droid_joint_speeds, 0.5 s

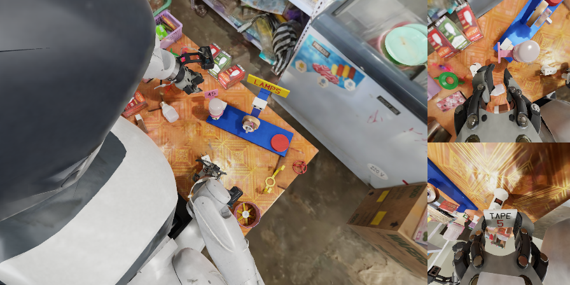R joints -76 -40 28 -135 95 18 -65, 207 -71 88, 30 34 -89, -95 -1 -32, 62. L joints -21 -34 38 -125 -11 33 -23, 385 150 198, 43 -28 -86, -51 -86 2, 17. Camera 128 -177 925, 20 19 -96, 71 -71 1

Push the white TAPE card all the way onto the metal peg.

[0.12, -0.16, -0.17, 0.04, -0.58, 0.31, -0.24, 0.83, 0.00, 0.00, 0.00, 0.00, 0.00, 0.00, 0.00, 0.85]
